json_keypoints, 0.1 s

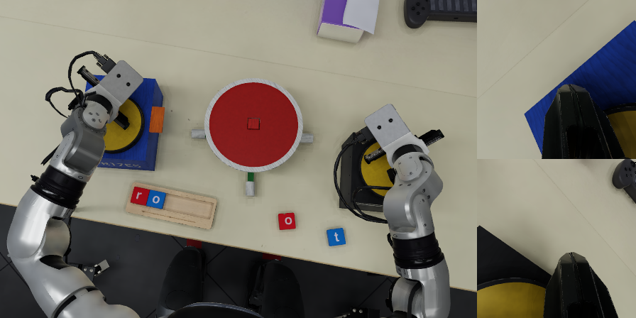R 416 -241 113, 73 5 -68, 52 -69 51, 0. L 423 279 108, 74 7 -67, -41 -75 -52, 0. Camera 134 -1 846, 24 4 -97, 16 -99 0
{"right": {"points": [327.9, -246.6, 194.3, 410.7, -234.3, 107.7, 421.0, -248.0, 117.9]}, "left": {"points": [334.0, 270.7, 188.8, 418.5, 271.1, 103.0, 426.6, 286.1, 113.4]}}

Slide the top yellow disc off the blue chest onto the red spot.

{"right": {"points": [328.1, -246.6, 194.4, 410.6, -234.2, 107.6, 421.0, -248.0, 117.8]}, "left": {"points": [330.0, 269.6, 186.2, 414.2, 269.5, 100.2, 422.4, 284.6, 110.5]}}
